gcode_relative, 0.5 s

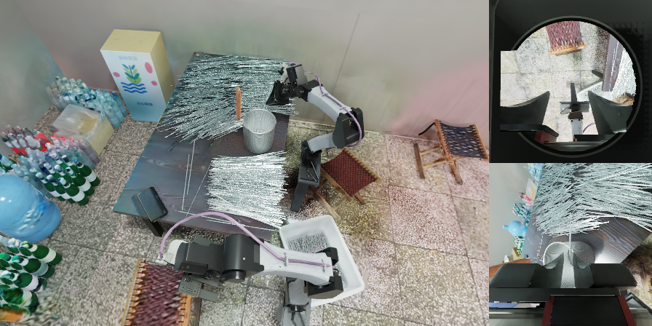R 236 -473 694, 72 -35 -60, -69 -46 -56, 19. L 281 348 805, 49 -2 -87, -1 -100 2, 87. Camera 148 500 1594, 12 -56 -82, -98 -21 0

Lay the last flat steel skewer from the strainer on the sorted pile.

T1 G91 G1 X0.7 Y-1.6 Z-0.8 A-0.1 B0.0 C0.1 S19.8
